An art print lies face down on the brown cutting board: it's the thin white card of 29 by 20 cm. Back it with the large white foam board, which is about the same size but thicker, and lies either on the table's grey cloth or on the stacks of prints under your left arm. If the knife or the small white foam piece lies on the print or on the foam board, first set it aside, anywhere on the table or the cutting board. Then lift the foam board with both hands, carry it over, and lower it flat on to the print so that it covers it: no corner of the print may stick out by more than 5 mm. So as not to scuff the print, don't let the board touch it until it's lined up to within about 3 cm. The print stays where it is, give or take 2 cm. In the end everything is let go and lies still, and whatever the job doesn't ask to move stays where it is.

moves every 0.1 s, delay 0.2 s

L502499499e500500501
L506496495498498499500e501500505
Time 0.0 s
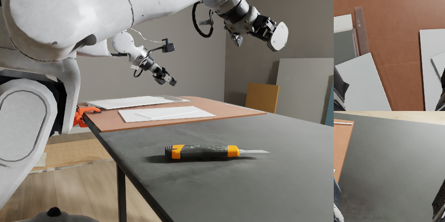C510 R558492426566559547556504417121e455484358 L507522531577561521525502403121e385478493

L511492489495497497500e502499510
L514489483493496497500e504499514
L514489478492495498500e505498517
L512491472490495499500e506498520
L507496468489494501500e506497522
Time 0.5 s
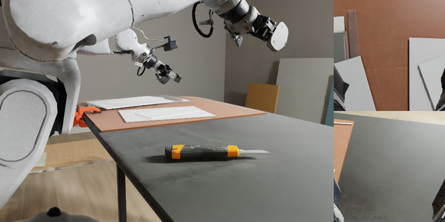C510 R558492426566559547556504417121e455484358 L512519525577560521533491406121e386478498

L500502466489494504500e507496523
L493508465488495507500e507495523
L486512466489495509500e506494522
L481514469491495510500e506494520
L478515472492496511500e505494518
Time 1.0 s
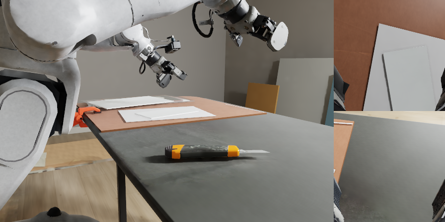C510 R558492426566559547556504417121e455484358 L510522509568571516547475415121e389476508

L478514479493496510500e504495515
L482510485496497508500e503496511
L489506491498499505500e502497507
L497501495e501499503
hold
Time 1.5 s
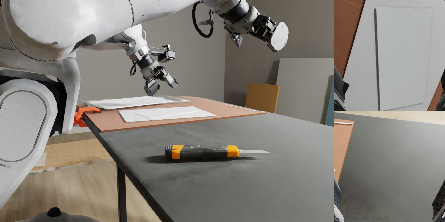C510 R558492426566559547556504417121e455484358 L500529499555583512557474422121e390474515

hold
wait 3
R498502506501500501500e501500501
R493509522503499504500e505501505
R486517544506497509500e511502510
R476524563507495513500e516502515
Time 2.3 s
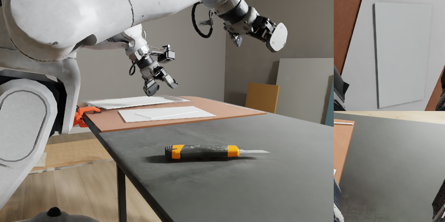C510 R557494429564560548556507417121e457485359 L500528499555583512556474422121e391473515

R466529574506494515500e519502518
R455534579504494516500e520501520
R447537576501494516500e521500521
R441539567497493515500e522498521
R442539553494494512500e521497520
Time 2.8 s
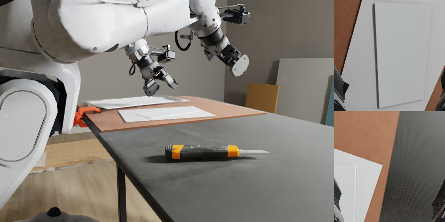C510 R538510464542570558556530423121e465485367 L500528499555583512556474422121e391473515

R447537539492495509500e519496518
R456533525491496506500e517496515
R468525515492497504500e513496512
R480516508494498502500e508498508
R486511502497498502500e503499503 L502498502
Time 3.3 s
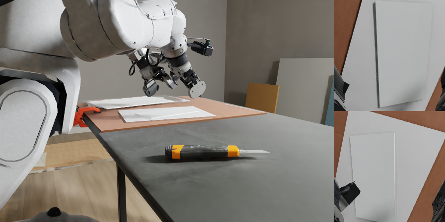C510 R515526482528582550556529422121e473484375 L499529498554584511557474422120e391473515

R489508499498498502500 L504496503
R489507499499498502500 L505495502
R489507499499498502500 L505495502
R489507499498498503500 L505495502
R489507499498498503500 L505495502
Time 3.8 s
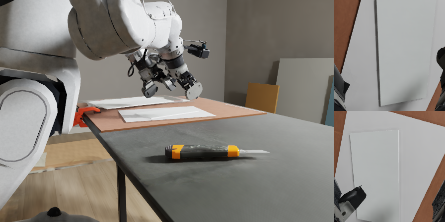C510 R514527482529582549556527421121e475483376 L498530498553584511557475422119e390473515

R490507499499498502500 L505495502
R490507500499498502500 L505495503
R489507499499498502500 L505495502
R489507499499498503500 L505495502
R489507499498498503460 L505497503501500498460
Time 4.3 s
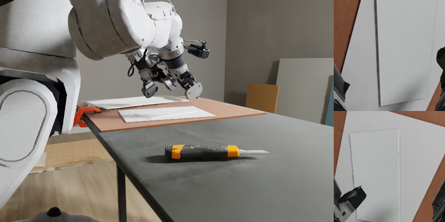C510 R514527482528583549556527422121e475483376 L498530498553584511557475422119e390473515

R489507499498498503460 L506498503501499497460
R491508498498499502460 L505500507501498498460
R493510497498499502460e489503501 L504502509502498498460e495506484
R491513498498499502460e486504502 L504503507501499498460e494507480
R493512501500499502475 L497510499498499501474
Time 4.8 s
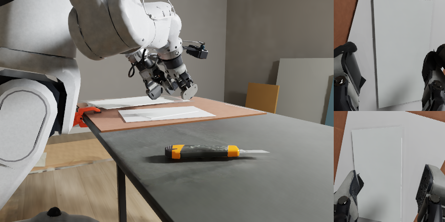C510 R511529482525584548557527422062e474483377 L501529500557581514556474421062e390474513

R493514501500499502490 L497508502500499501489
R494515500499499502500 L498505501
R495509500 L498504500e497503489
R498503500 L498503500e497503489
L497504499
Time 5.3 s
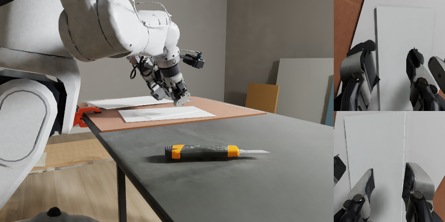C510 R509535482522585547557528423037e471484377 L501530500557581514556474421036e389476509

L498503500
L499502500
hold
hold
hold
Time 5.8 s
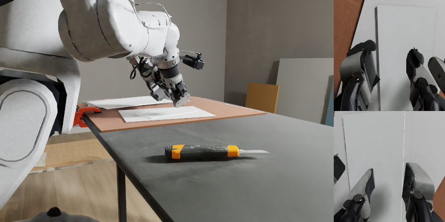C510 R508535482522585547557528423037e470484377 L501531500556582513556474422036e388476507

hold
hold
R503502500501501499500 L498505499
R505505500 L497510498499500501500
R505508499500501499500 L497512498
R505506500 L498511500e498504486
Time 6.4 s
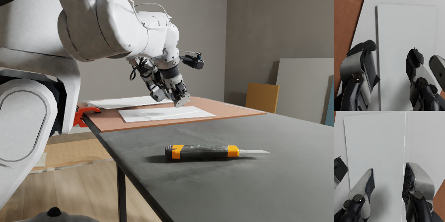C510 R509536483523584548558528423037e470484378 L500533499556582513557474422036e388477505

R504506500500501499500 L498511499500500501500e498504484
R504506500 L497512499
R501508499 L499511500
R500506499 L500508500
R500505499 L500506500
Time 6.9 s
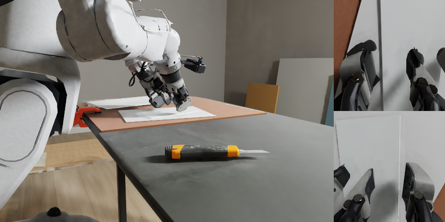C510 R511539483525584548557527423037e469484378 L499539499555583513557474422036e387478501

R501504500 L500505500e500502491
R501505499 L500504500e500502491
R501505499 L499503499
R501504499 L498503499
R500504499 L498502499
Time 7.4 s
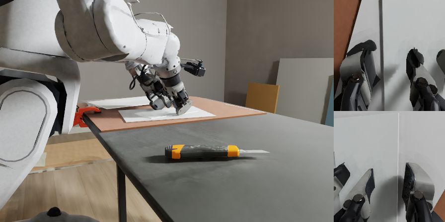C510 R511541483525584548557527423037e469485378 L500541499555582513557474422036e387478498

R500503498 L498502499
R500502497 L498501499
R500502497 L498501499
R500502498 L498501499
R499502498 L498501499
R500502497 L499501499
R500500500 L500500500
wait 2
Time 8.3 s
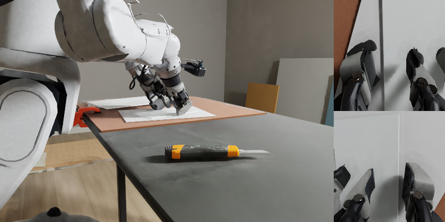C510 R511541483525584548557527423037e469485379 L500541499555583513557474422036e388478498

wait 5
R498500502 L502500497
R496500505501500500500 L505501493
R493499506 L505500490
R491499506501498501500 L504499489499501499500
R492497506503498502500 L503498491497501498500
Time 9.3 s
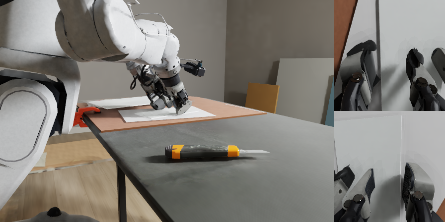C510 R510541484526584548557527422037e468485379 L501540498555583513557474422036e388479498

R492495507505498503500 L504496490495501497500
R491491508508498505500 L505491489492502495500e493500490
R490486509510498507500 L505486488490502493500e490499490
R490480509511498507500 L505480488489501492500
R489476509511497507500 L506475489490502491500
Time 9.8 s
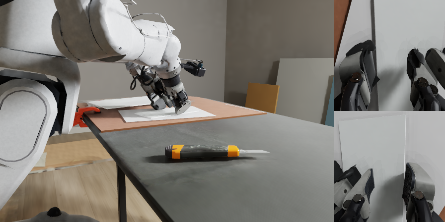C510 R510540485521581554556536425038e467485377 L501539497559581507556466424038e386478496

R487474509509497506500 L505472489492502493500
R486473509507497505500 L505471489493502494500
R487481509505497504500 L506479488495502496500
R487490509503497503500 L506487488497502497507
R487494508502497503500 L506491488498502497500
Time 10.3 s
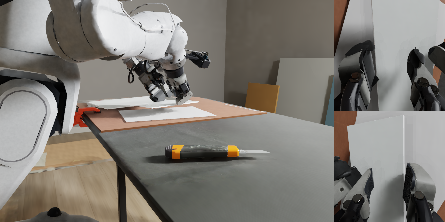C510 R510531485517577562553546429039e466485374 L501531497564577500553455428039e382477495

R487494509503497502500 L506491488498503497500
R487495509503498502500 L506491488498503497500
R487495509503498502500 L506492488498502497500
R487494508502497502500 L506492487497502497500
R487494509502497502500 L506491487497502498500
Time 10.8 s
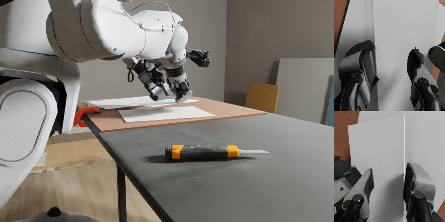C510 R510531485516577562553546429039e467485374 L501531497564577500553455428039e382477495

R488494509503497502500 L506491488498502498500
R488494509503497502500 L507491488498502497500
R488494509503497502500 L507492488498503497500
R488494509502497502500 L506492487498503497500
R487494509502497502500 L506492487497502497500
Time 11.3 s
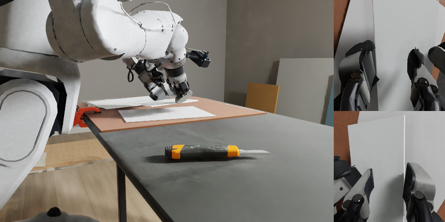C510 R510531485516577562553546429039e467485374 L501531497564577500553455428039e382477495

R487495509503497502500 L506492487497502498500
R487495509503497502500 L505493488498502498500
R487495509503497502500 L506492488498502497500
R487494509502497502500 L506492487498503497500
R487495508502497502500 L506492487497503498500
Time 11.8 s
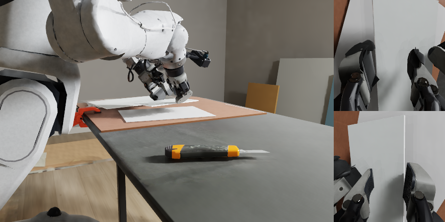C510 R510530485516577562553547429039e467485374 L501531497564576500553455428039e382477495

R487495509503497502500 L506492487497502498500
R488494509503497501500 L506492488498502497500
R487494509503497502500 L506492488498502497500
R487495509502497502500 L505493487497502498500
R487495508502497502500 L505493487497502498500
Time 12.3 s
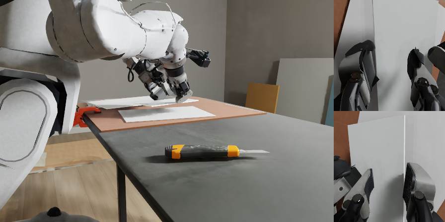C510 R510530485516577562553547429039e467485374 L501531497564576500553455428039e382477495

R487495509502497502500 L506492487498502497500
R488494509503497502500 L506492487498502497500
R488494509503497502500 L506492487497503498500
R487495509502497502500 L506492487497503498500
R487495509502497502500 L506492488498502497500
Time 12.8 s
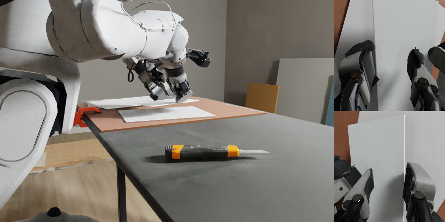C510 R510531485516577562553547429039e467485374 L501531497564577500553455428039e382477495

R487495509503497502500 L506493488498502497500
R487495509503498502500 L505493488498502498500
R487495509502498502500 L505493487497502498500
R487494509502497502500 L505493487497502498500
R487494509503497501500 L506492488498502497500
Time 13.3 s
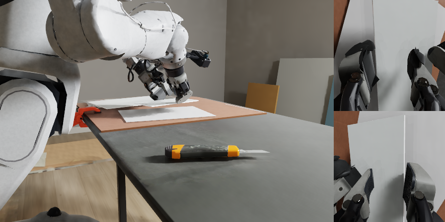C510 R510531485516577562552547429039e467485374 L501531497564577500553455428039e382477495

R487494509503497501500 L506492488498502497500
R487494509502497502500 L506493487497503498500
R487494509502497502500 L506492487497503498500
R488494509503497501500 L506492488498502497500
R487494509503497501500 L506492488498502497500
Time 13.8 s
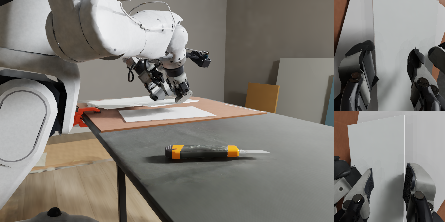C510 R510531485516577562552547428039e466485374 L501531497564577500553455428039e382477495

R487495509502497502500 L505493487498502498500
R487495509502497502500 L505492487497503498500
R488494509502497502500 L506492487497503497500
R488494509503497501500 L506492488498502497500
R487494509503497502500 L506492488498502498500
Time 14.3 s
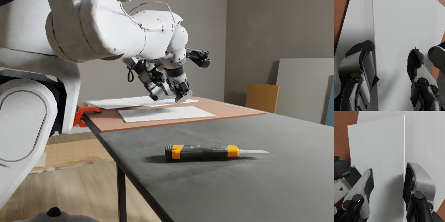C510 R510531485516577562552547429039e466485374 L501531497564576499553455428039e382477495

R487495509502497502500 L505493488498502498500
R487494509502497502500 L506492488498502497500
R488494509503497502500 L506492487498502497500
R488495509503497502500 L506492487497502498500
R487495509502497502500 L506492487497502498500
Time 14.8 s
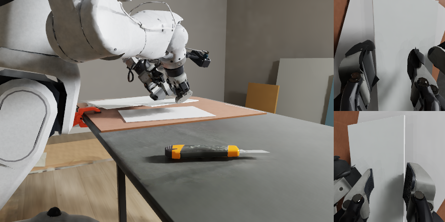C510 R510531485516577562552547429039e466485374 L501531497564576500553455428039e382477495

R488494509502497501500 L506492487498503497500
R488494509503497501500 L506492488498503497500
R487494509503497502500 L506493488498502497500
R487495509502497502500 L505493488497502498500
R487495509502497502500 L505493487497502498500
